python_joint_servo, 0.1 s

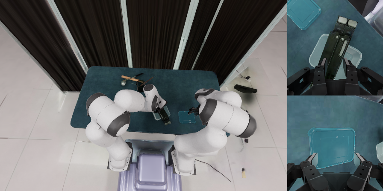R joints -4 -5 -22 -159 28 139 82, 314 -343 82, -4 39 -92, -5 92 39, 72. L joints -48 -5 7 -154 -37 155 77, 317 -58 130, -4 -32 -95, -76 62 -18, 33. Camera -193 45 1229, 50 3 -86, 5 -100 -1
right.servo_j([-0.062, -0.081, -0.390, -2.773, 0.488, 2.423, 1.428])
right.gripper.move(0.072)
left.servo_j([-0.838, -0.086, 0.115, -2.689, -0.654, 2.709, 1.348])
left.gripper.move(0.033)

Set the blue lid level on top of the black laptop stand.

right.servo_j([-0.092, 0.048, -0.429, -2.685, 0.604, 2.349, 1.252])
left.servo_j([-0.851, -0.020, 0.063, -2.625, -0.554, 2.744, 1.033])
